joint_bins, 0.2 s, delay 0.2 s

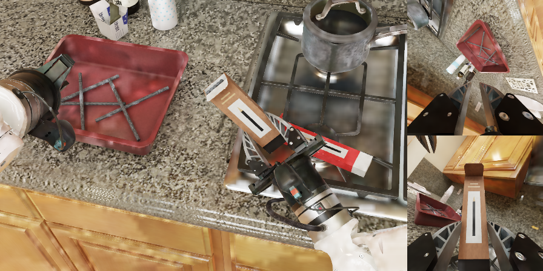R joints 9 -53 -58 -107 35 -33 -74, 534 -31 145, 78 56 26, 37 -76 53, 46. L joints -98 -58 89 -122 -17 2 -27, 501 283 288, 79 8 -61, -46 73 -50, 17. Camera -13 -19 839, 60 9 -79, 6 -100 -7

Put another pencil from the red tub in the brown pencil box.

129 124 148 112 170 148 133 92 128 128 128 128 128 128 128 51
